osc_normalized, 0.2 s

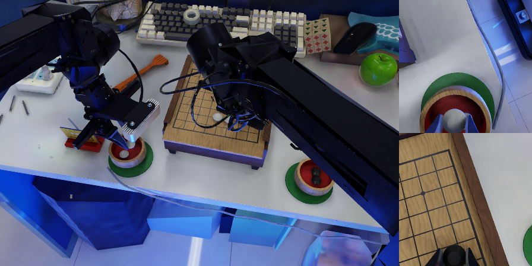R 477 -69 128, 54 -21 -82, -38 -93 -1, 18. L 412 155 73, -17 -37 -91, -91 42 0, 18. Camera 75 -28 605, 57 8 -82, 13 -99 0

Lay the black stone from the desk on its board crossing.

[-0.003, 0.006, 0.002, 0.000, 0.000, 0.000, 1.00, 0.000, 0.000, 0.000, 0.000, 0.000, 0.000, 1.00]
